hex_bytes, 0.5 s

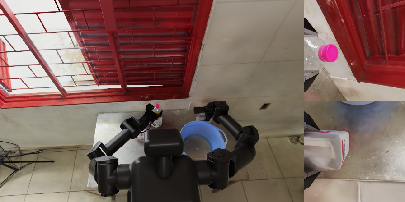R 404 1265 714, -5 97 23, -6 -23 97, 64. L 29 1185 720, 52 38 77, 83 0 -56, 64. Camera 1392, -1 83 56, 100 1 0

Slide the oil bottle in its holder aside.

B628CB8527E57E3859C5A72A5775A55778108EEC76
